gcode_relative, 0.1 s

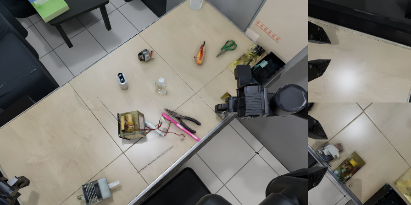R 253 -396 49, 12 -11 -99, -61 -79 1, 55. L 443 361 132, 17 6 -98, 32 -95 0, 32. Camera 212 -8 904, 26 -19 -95, -59 -81 0

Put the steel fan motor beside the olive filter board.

T1 G91 G1 X0.9 Y-0.1 Z2.2 A-0.1 B-0.1 C0.0 S55.7
T2 G91 G1 X0.0 Y0.0 Z0.0 A0.0 B0.0 C0.0 S32.1
